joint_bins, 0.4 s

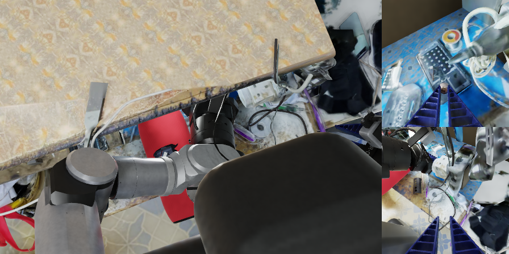R joints -13 -113 95 -144 91 39 45, 165 -262 202, 62 45 -64, 58 -81 0, 18. L joints -61 11 -104 -83 -11 72 -10, 377 -83 48, 78 -28 -56, -44 -88 -19, 13. Camera 129 48 1107, 15 -5 -99, -33 -94 0

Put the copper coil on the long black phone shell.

128 128 128 128 128 128 128 44 135 124 138 149 121 112 133 0
